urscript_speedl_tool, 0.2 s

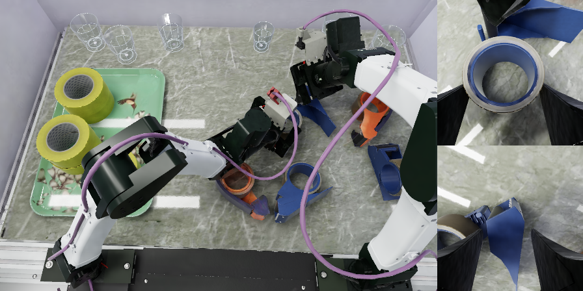R 232 665 441, -22 86 47, 91 0 42, 59. L 156 693 360, 70 32 64, 68 -3 -73, 84. Camera 731, -1 92 40, 100 2 0

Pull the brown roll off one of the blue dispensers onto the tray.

speedl(in_tool([-0.001, -0.002, 0.002, -0.02, 0.01, -0.01]), a=5) # right
rq_move(189) # right
speedl(in_tool([0.000, -0.001, 0.001, 0.00, 0.00, 0.00]), a=5) # left
rq_move(62) # left
